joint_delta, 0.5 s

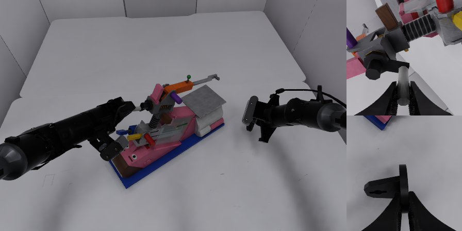R joints -1 111 -64 17 12 -84, 462 -270 84, 56 10 -83, 79 -37 49, 7. L joints -12 91 -52 68 -33 70, 416 117 230, 68 -64 -37, 13 59 -79, 10. Camera 7 37 688, 63 -5 -77, -8 -100 0

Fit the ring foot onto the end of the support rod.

R482484491789579425493 L500500500500500500490
